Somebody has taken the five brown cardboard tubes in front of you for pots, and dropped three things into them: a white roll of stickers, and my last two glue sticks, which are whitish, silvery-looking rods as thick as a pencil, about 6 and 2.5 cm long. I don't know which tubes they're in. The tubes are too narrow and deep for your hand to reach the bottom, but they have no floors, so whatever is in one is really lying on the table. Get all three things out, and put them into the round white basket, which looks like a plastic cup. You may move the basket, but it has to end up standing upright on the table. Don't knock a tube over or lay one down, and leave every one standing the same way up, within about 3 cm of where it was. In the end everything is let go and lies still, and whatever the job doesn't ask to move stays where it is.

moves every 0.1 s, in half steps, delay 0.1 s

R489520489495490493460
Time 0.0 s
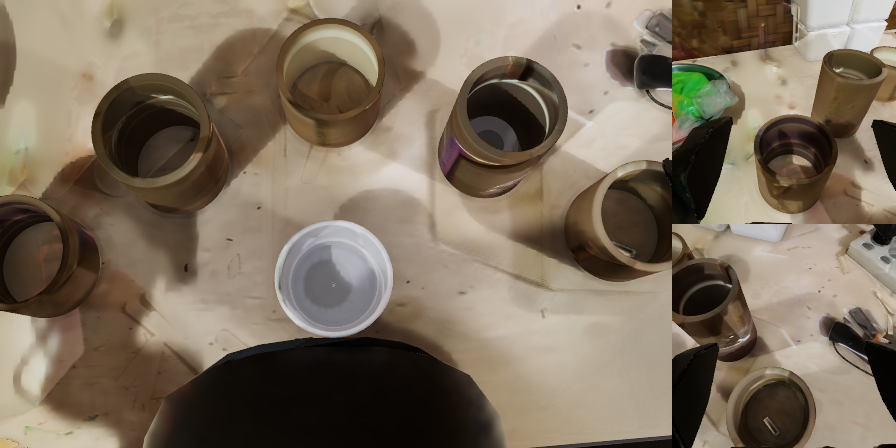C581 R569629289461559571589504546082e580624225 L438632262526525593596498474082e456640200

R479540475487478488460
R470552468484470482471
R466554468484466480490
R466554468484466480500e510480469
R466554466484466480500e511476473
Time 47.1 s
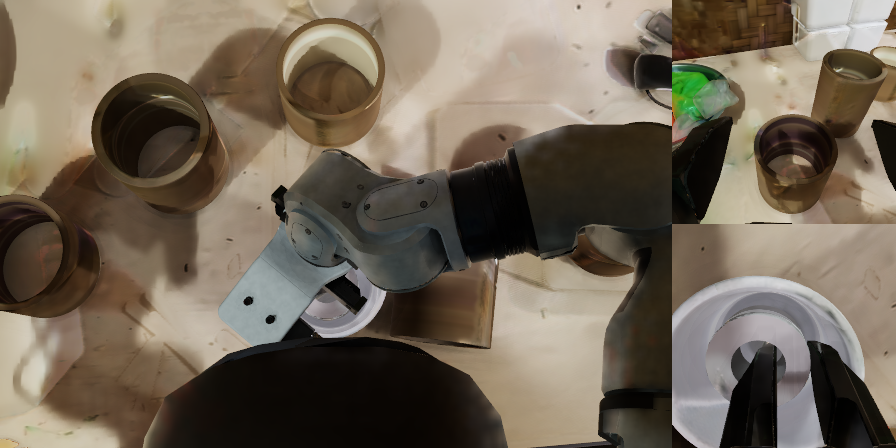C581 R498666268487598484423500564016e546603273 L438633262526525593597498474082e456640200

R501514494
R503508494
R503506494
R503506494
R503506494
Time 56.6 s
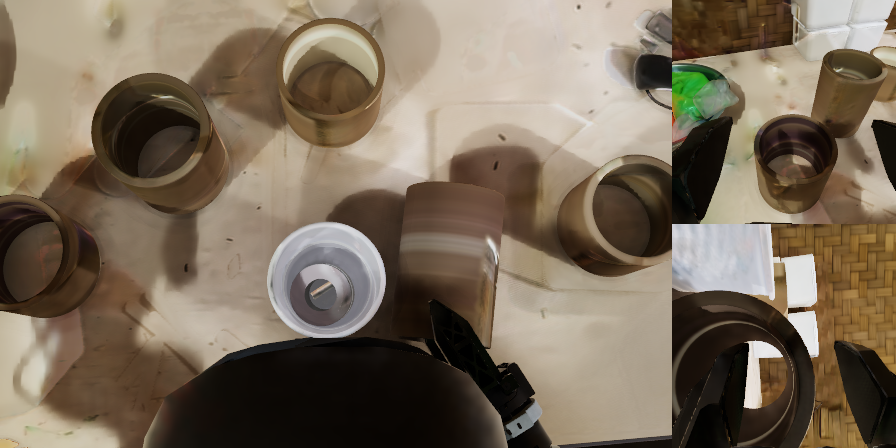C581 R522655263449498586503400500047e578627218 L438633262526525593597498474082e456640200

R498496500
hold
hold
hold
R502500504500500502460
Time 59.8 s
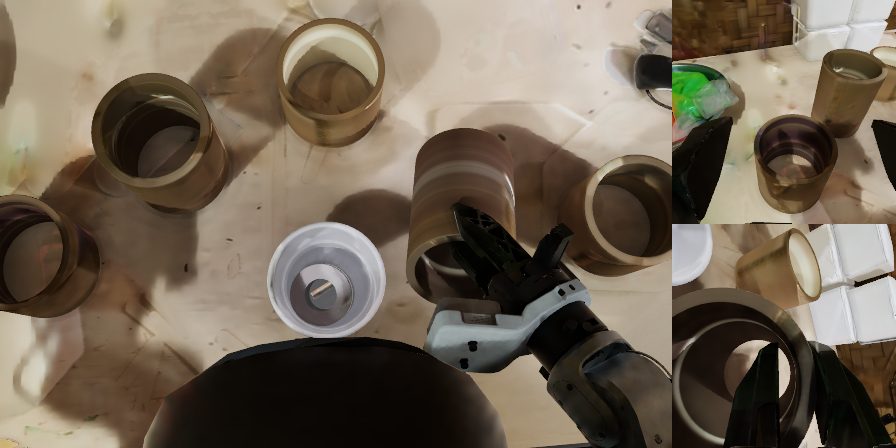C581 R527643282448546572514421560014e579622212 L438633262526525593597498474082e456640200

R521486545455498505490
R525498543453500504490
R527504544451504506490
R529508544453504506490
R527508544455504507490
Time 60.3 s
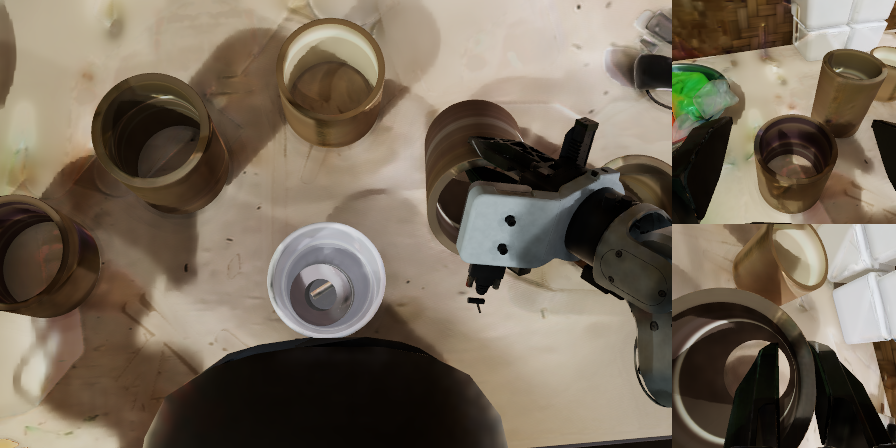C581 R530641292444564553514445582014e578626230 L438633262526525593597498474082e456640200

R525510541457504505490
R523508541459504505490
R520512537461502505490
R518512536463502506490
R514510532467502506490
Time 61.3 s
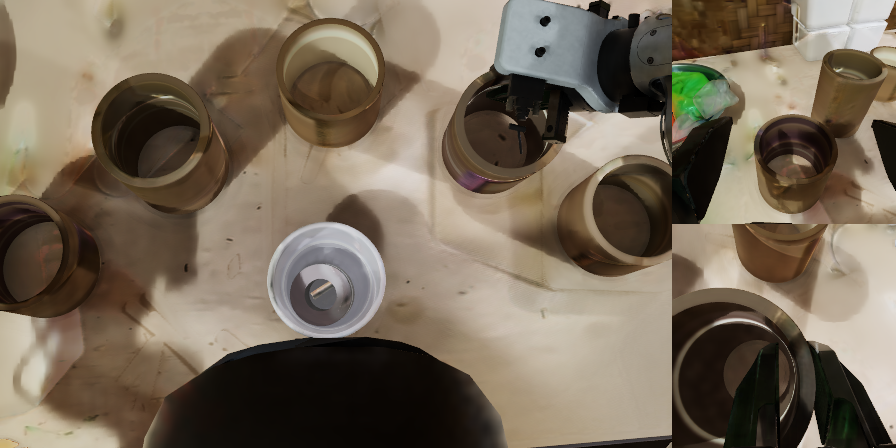C581 R535649306442580517518492598014e574617254 L438633262526525593597498474082e456640200

R502494516489500507490
R500490518489500507490
R500488516493500505490e496476518
R499492510e503478510
R497496506
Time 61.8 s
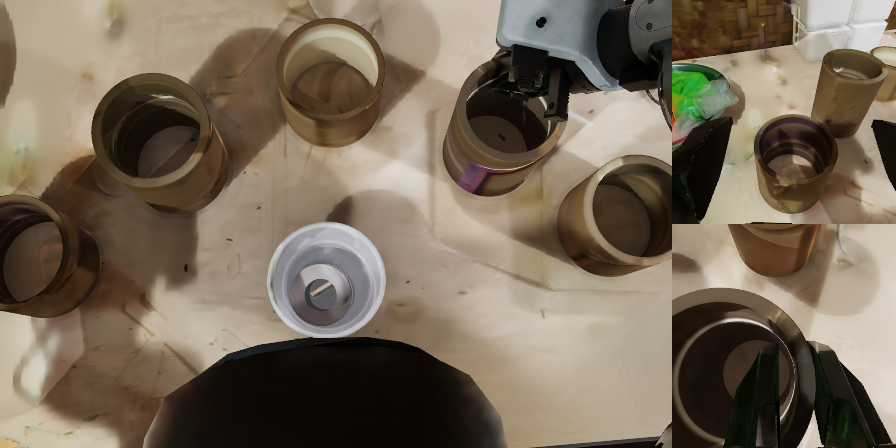C581 R536650307442581510517500598014e572614258 L438633262526525593597498474082e456640200

R495498505501500506490
R494498503499500506490
R494496503
R494496503
R494496503
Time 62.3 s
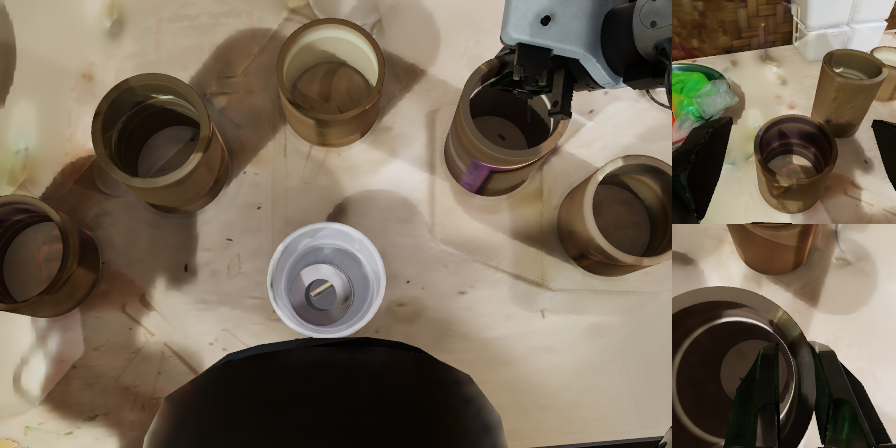C581 R536651308441580510517500599014e572613258 L438633262526525593597498474082e456640200

R494496501
R492496501
R492496501
R494496501
R492496501
R494496501
R494496501
R494496501
R492496501
R494496501500502504525
R494496501500502504525
R494492501499500506519
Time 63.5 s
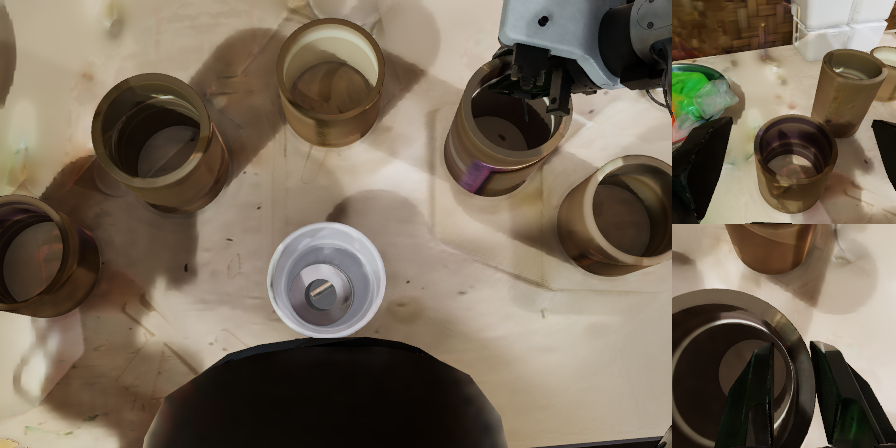C581 R536652307441580509517501598035e572613258 L438633262526525593597498474082e456640200

R497484506
R499486506
R499490506
R500492504
R502466502
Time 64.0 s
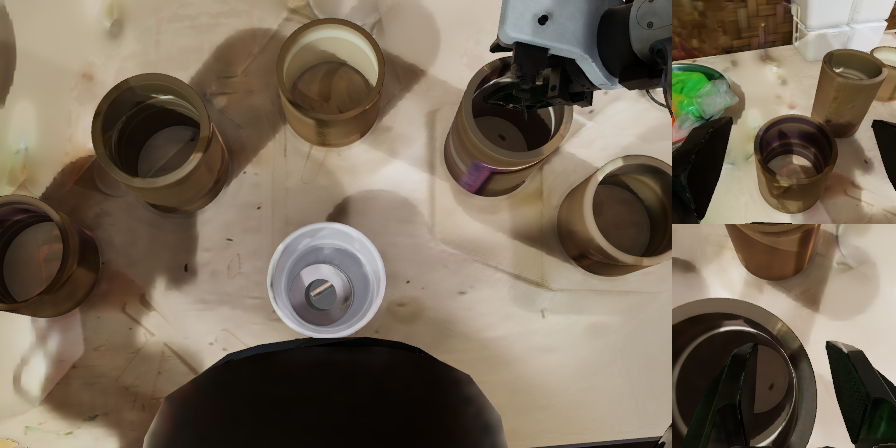C581 R535650308439579510518501598037e572613258 L438633262526525593597498474082e456640200

R500438500
R482428496500500498500
R465438490498498498500
R448468484497494494500
R440492481497494492500e485478520
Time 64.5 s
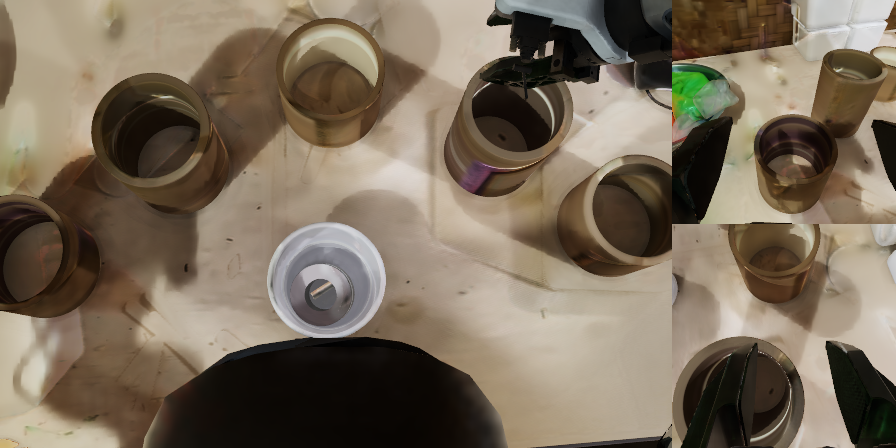C581 R530637308440579510515499599037e571608261 L438633262526525593597498474082e456640200

R434508480497494492500e479484522
R434512480495494491500
R438514480495494491500
R449510486497496492500
R461508489499498494500
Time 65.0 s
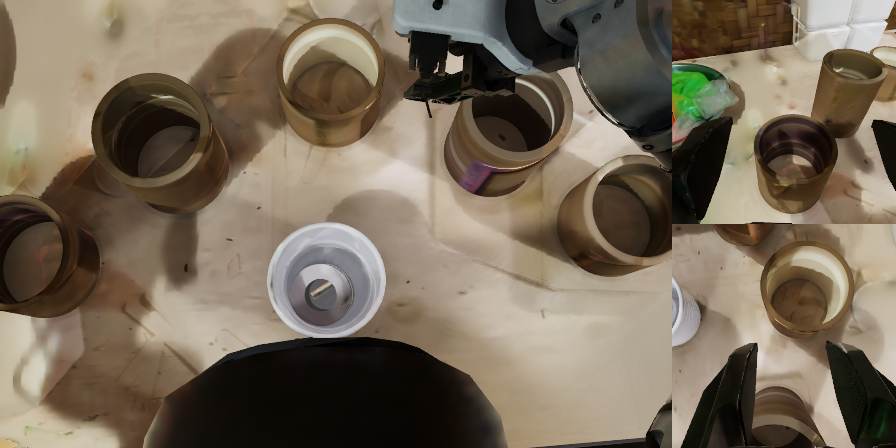C581 R515638303444582505509501600037e566606266 L438633262526525593597498474082e456640200

R476506495
R482506498500498496500
R480504498
R480504498
R486504500502500496500
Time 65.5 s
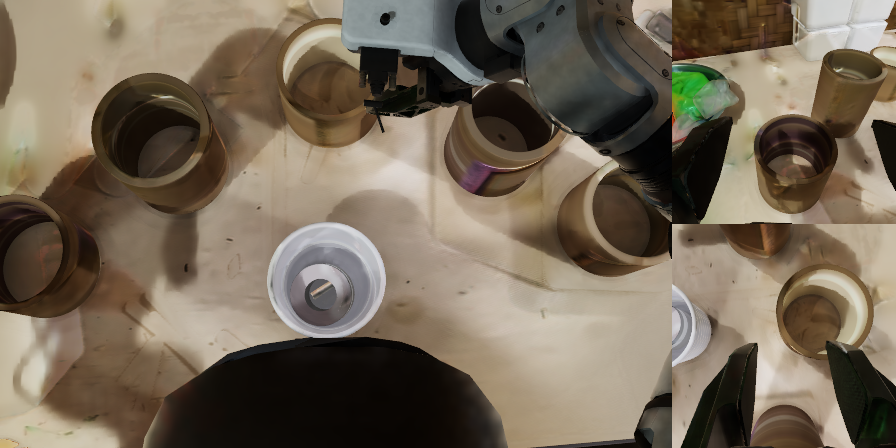C581 R510638301445583502507502600037e562606268 L438633262526525593597498474082e456640200

R486502500
R486502502503500494500
R486502502
R488502503502500496500
R496504503
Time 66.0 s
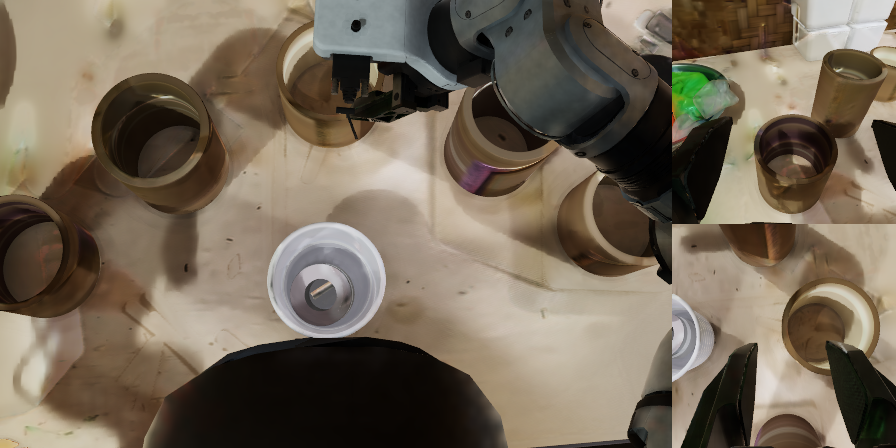C581 R506638301446584502506502600038e560606269 L438633262526525593597498474082e456640200

R500502504
R500502504
R500502504
R500500504
R500502504
hold
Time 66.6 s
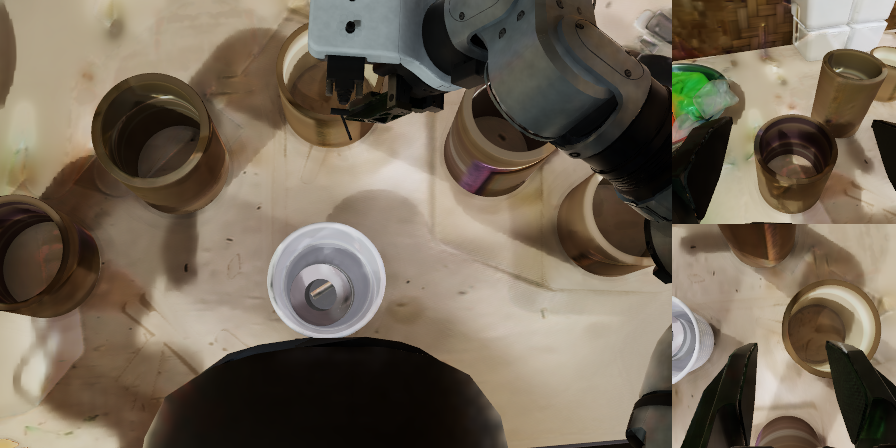C581 R506639301446584502506501600038e559606269 L438633262526525593597498474082e456640200

hold
hold
hold
R476500495498496496524
R451502488499494494524
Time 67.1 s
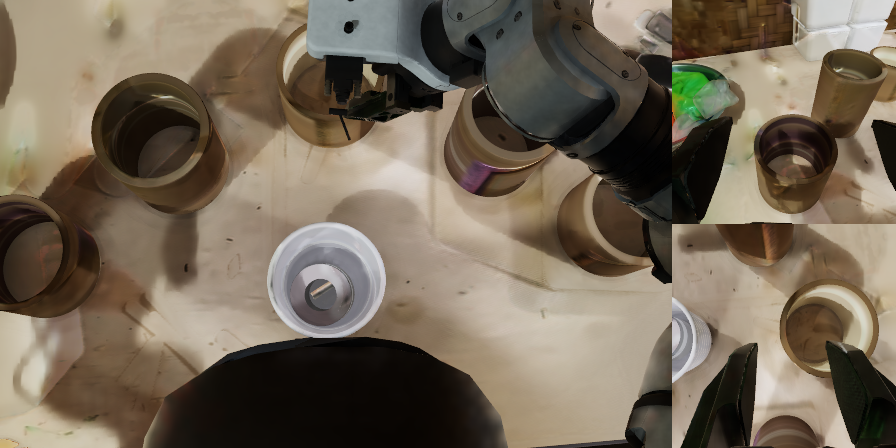C581 R505639301447585503505500600049e557606270 L438633262526525593597498474082e456640200

R437506484499494492513
R439508487499496492500
R439508487499496492500
R439508487499496490500
R439508487499496490500
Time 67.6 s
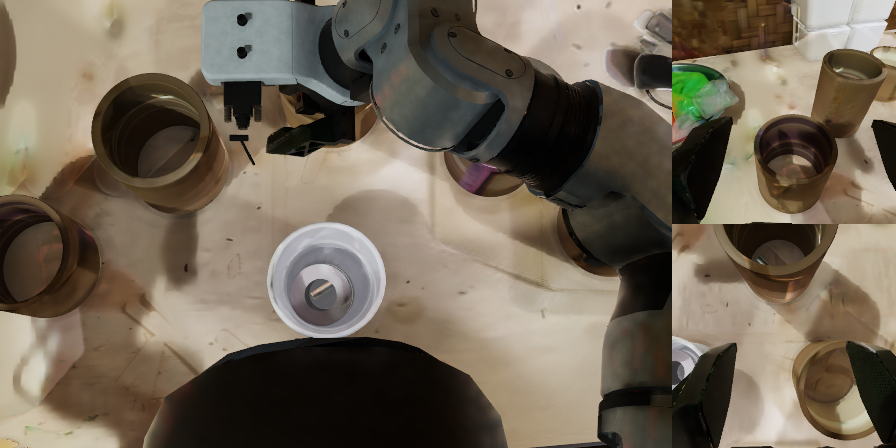C581 R489639296451587499498500600061e544604273 L438633262526525593597498474082e456640200

R439508489499496490500
R445510491499496492500
R452508494499498492500
R462508495501498494500
R480506500
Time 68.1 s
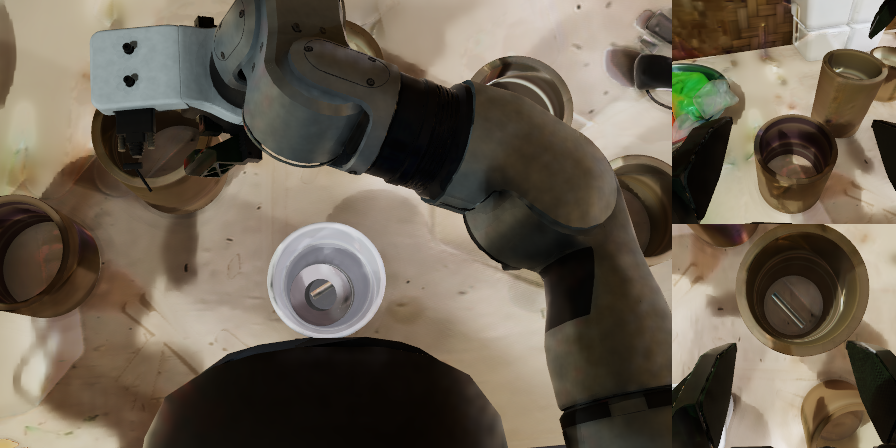C581 R475640293456590496493501600061e531601273 L438633262526525593597498474082e456640200

R486506500500498496500
R482502500
R480502496
R486504498500498496500
R488504499
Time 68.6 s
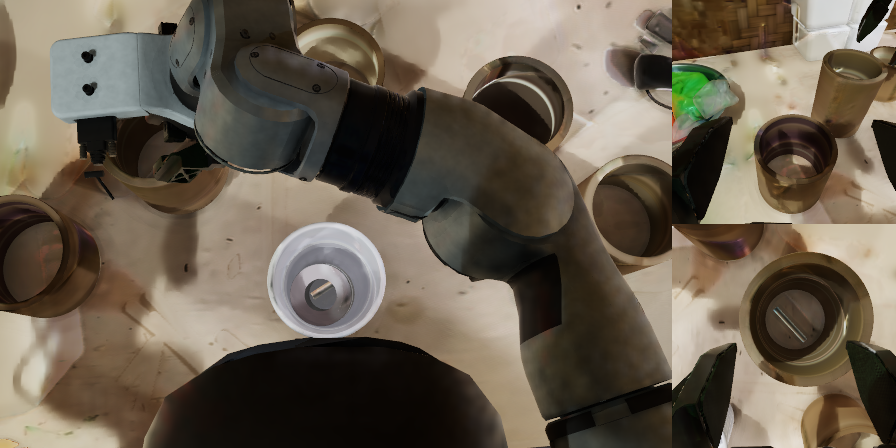C581 R471640292458591496492501600061e525600271 L438633262526525593597498474082e456640200

R488504499
R488504499
R488502499500498498500
R492502501
hold
